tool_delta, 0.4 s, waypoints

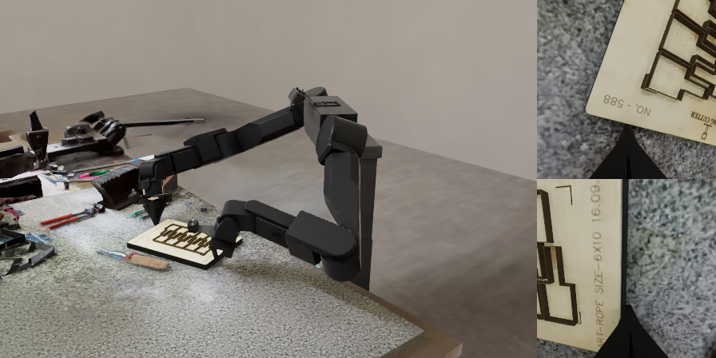R -364 752 1654, 8 95 -31, -86 22 45, 0. L -144 749 1409, -28 90 32, 13 -30 95, 0. Base. Camera 775, 0 34 94, 100 0 0

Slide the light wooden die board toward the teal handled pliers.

R496500505499498500500 L497499503500500500501
